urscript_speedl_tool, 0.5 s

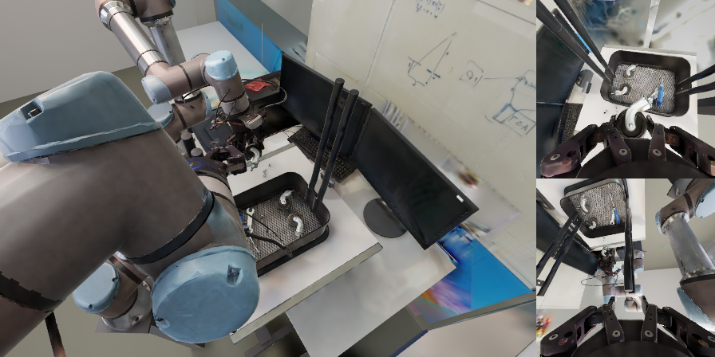R -121 351 306, -26 46 85, -96 0 -29, 55. L -45 679 596, 24 96 -13, -75 10 -65, 61. Camera 941, 0 81 58, 100 0 0

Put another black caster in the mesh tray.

speedl(in_tool([0.000, 0.000, 0.000, 0.00, 0.00, 0.00]), a=5) # right
rq_move(96) # right
speedl(in_tool([0.019, 0.014, -0.014, 0.01, 0.00, -0.04]), a=5) # left
rq_move(194) # left
